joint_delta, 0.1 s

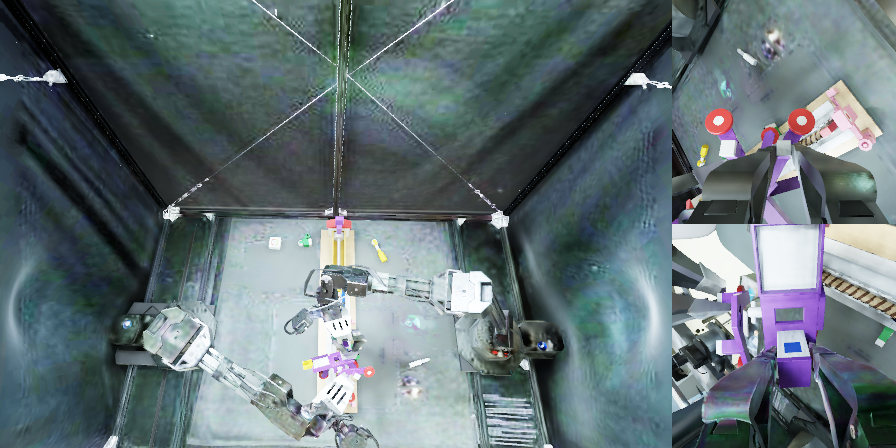R joints -10 27 -21 41 101 -24, -58 -24 212, -68 -19 -71, 68 18 -71, 22. L joints -30 22 -21 28 75 7, -160 -23 209, 28 -43 -86, -68 54 -49, 12. Camera -208 17 1216, 45 -1 -89, 2 -100 2

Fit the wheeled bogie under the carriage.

R500500500500500500478 L493494493504505501488
